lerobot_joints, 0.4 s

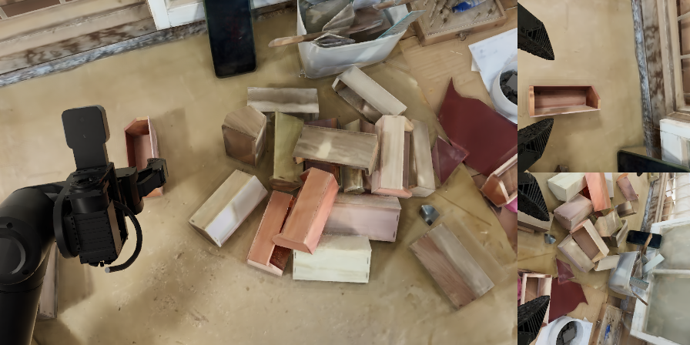R joints 23 -24 -70 -151 5 74 97, 266 -436 200, 73 34 -59, 41 -91 -1, 95. L joints -43 27 -27 -104 119 67 90, 533 113 96, 59 -10 -80, -16 -99 1, 78. Camera 153 17 944, 33 -11 -94, -31 -95 0
{"right_j1.pos": 23.1, "right_j2.pos": -24.1, "right_j3.pos": -69.9, "right_j4.pos": -151.2, "right_j5.pos": 4.7, "right_j6.pos": 73.9, "right_j7.pos": 97.0, "right_grip.pos": 100, "left_j1.pos": -43.3, "left_j2.pos": 26.6, "left_j3.pos": -27.3, "left_j4.pos": -104.0, "left_j5.pos": 118.7, "left_j6.pos": 66.7, "left_j7.pos": 89.8, "left_grip.pos": 83}

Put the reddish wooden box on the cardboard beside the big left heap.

{"right_j1.pos": 23.1, "right_j2.pos": -24.1, "right_j3.pos": -69.9, "right_j4.pos": -151.2, "right_j5.pos": 4.7, "right_j6.pos": 73.9, "right_j7.pos": 97.0, "right_grip.pos": 100, "left_j1.pos": -50.3, "left_j2.pos": 28.1, "left_j3.pos": -35.9, "left_j4.pos": -97.6, "left_j5.pos": 121.6, "left_j6.pos": 62.6, "left_j7.pos": 87.5, "left_grip.pos": 82}
